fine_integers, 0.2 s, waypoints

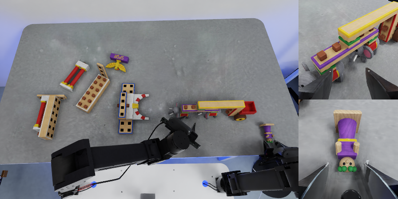R 162 -534 16, 83 2 -56, 2 -100 -1, 46. L 231 -167 114, 68 -59 -43, -65 -76 0, 44. Camera 5 -8 847, 41 0 -91, -1 -100 0
16205,-53430,1608,-27628,-268,-14617,4613,23150,-16695,11369,22333,-8293,14044,4439

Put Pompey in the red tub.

16201,-53383,1595,-27618,-221,-14612,4656,23152,-16697,11382,22330,-8292,14046,4502
